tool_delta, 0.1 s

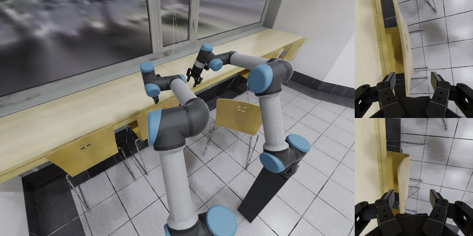R 105 705 1159, -30 95 6, 65 25 -71, 60. L -159 712 969, 2 95 30, 48 25 -84, 60. Camera 941, 0 68 74, 100 0 0

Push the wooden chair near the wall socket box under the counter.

R610561470505502523501 L500500500500500500499
